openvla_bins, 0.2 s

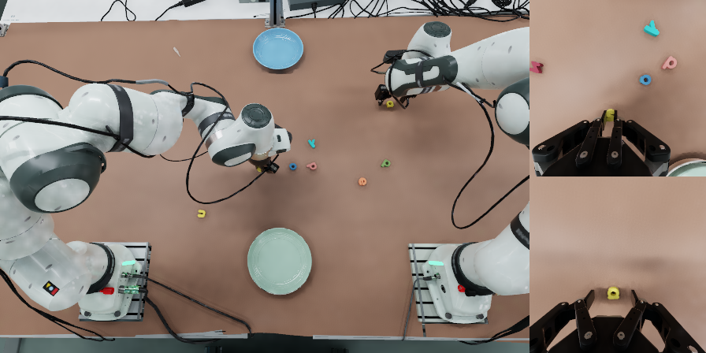R 464 -273 1164, 2 32 95, 100 -5 -1, 76. L -13 -30 1063, 3 30 95, 82 53 -20, 19. Camera 1040, -3 -32 -95

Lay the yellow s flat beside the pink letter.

128 128 128 128 128 128 218 161 123 124 129 130 128 1
